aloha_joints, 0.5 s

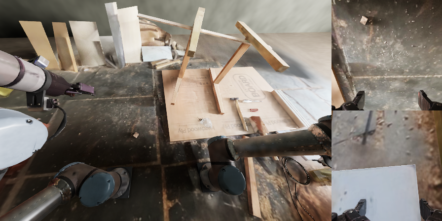R joints -5 -52 87 -137 -82 -186, 104 -1047 60, 11 -20 -97, -99 -5 -11, 87. L joints 72 -126 112 -102 -82 -16, 372 365 435, 46 -1 -89, -1 100 -1, 88. Camera 71 16 771, 51 -5 -86, -5 -100 3
[1.264, -2.204, 1.959, -1.779, -1.432, -0.276, 1.00, -0.088, -0.911, 1.526, -2.389, -1.438, -3.245, 1.00]

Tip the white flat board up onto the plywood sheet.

[1.264, -2.204, 1.959, -1.779, -1.432, -0.276, 1.00, -0.033, -0.958, 1.481, -2.309, -1.525, -3.210, 1.00]
